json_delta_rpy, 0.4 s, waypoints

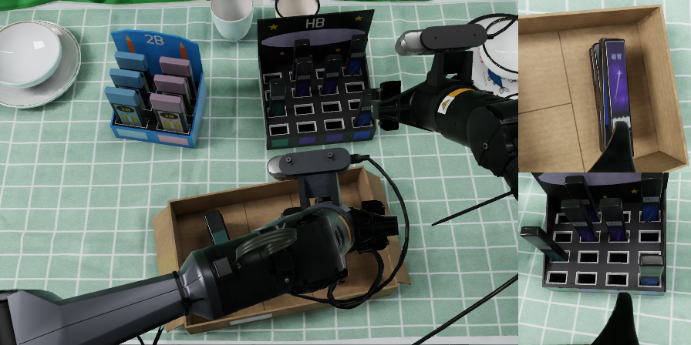R 387 -176 212, 60 23 -76, 19 -97 -14, 65. L 227 -92 177, 39 -26 -88, 0 -96 29, 63. Camera 4 -2 851, 39 2 -92, 1 -100 -1

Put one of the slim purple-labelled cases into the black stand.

{"right": {"position": {"x": -0.1, "y": 0.4, "z": 0.0}, "rotation": {"roll": 0.1, "pitch": 0.0, "yaw": 0.1}}, "left": {"position": {"x": -9.6, "y": -6.0, "z": -0.2}, "rotation": {"roll": 0.7, "pitch": 0.0, "yaw": -0.1}, "grip": 0.65}}
